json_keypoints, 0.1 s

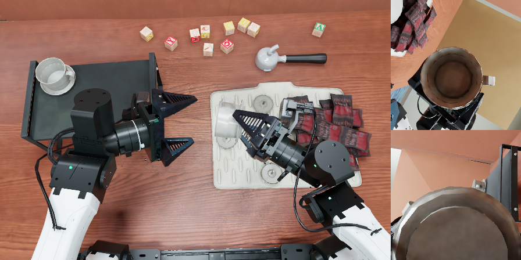R 265 -38 284, 57 82 2, 14 -7 -99, 93. L 263 62 310, 33 -90 -28, 48 -9 87, 100. Camera 25 36 895, 35 2 -94, -3 -100 -3
{"right": {"points": [196.0, -135.9, 281.1, 256.7, -33.7, 339.7, 272.8, -41.6, 228.5]}, "left": {"points": [223.4, 170.4, 343.8, 291.5, 56.4, 362.8, 234.2, 67.8, 258.0]}}

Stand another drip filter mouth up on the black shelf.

{"right": {"points": [190.2, -135.6, 282.5, 253.7, -35.7, 323.4, 264.4, -39.3, 252.6]}, "left": {"points": [219.9, 167.0, 333.3, 285.0, 51.4, 353.2, 223.2, 61.2, 250.8]}}
